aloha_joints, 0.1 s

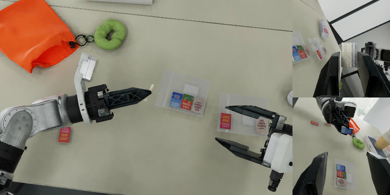R joints -20 -67 25 5 44 -36 59, 251 -106 154, 16 97 -18, 87 -5 50, 47. L joints -18 33 -4 2 -87 49 -31, 295 37 118, 42 -90 7, -41 -12 90, 20. Camera 65 -17 689, 36 8 -93, 22 -98 0
[-0.322, 0.570, -0.072, 0.041, -1.519, 0.863, -0.534, 0.24, -0.346, -1.170, 0.443, 0.090, 0.763, -0.627, 1.031, 0.57]

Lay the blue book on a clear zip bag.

[-0.375, 0.506, -0.131, 0.118, -1.456, 0.831, -0.757, 0.10, -0.288, -1.141, 0.405, 0.054, 0.790, -0.717, 0.991, 0.57]
